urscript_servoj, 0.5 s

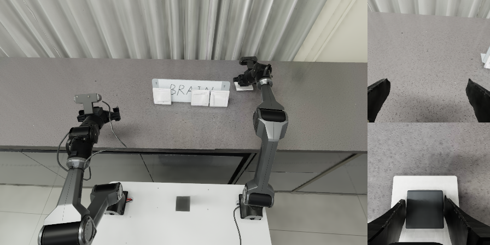R joints -3 128 -115 10 49 -14, 571 -297 29, 54 7 -84, 10 -99 -2, 44. L joints 10 48 -41 0 29 -1, 278 312 161, 83 13 -55, 13 -99 -4, 97. Camera -176 -23 785, 54 3 -84, 3 -100 -1
servoj([-0.0560, 2.2279, -1.9992, 0.1744, 0.8549, -0.2404]) # right
rq_move(141) # right
servoj([0.1690, 0.8455, -0.7138, 0.0083, 0.5030, -0.0101]) # left
rq_move(2) # left

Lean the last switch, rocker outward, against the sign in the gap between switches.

servoj([-0.0342, 1.9158, -1.9633, 0.2314, 0.9036, -0.1684]) # right
rq_move(255) # right
servoj([0.0645, 0.8791, -0.6333, 0.4489, -0.0604, -0.0108]) # left
rq_move(0) # left
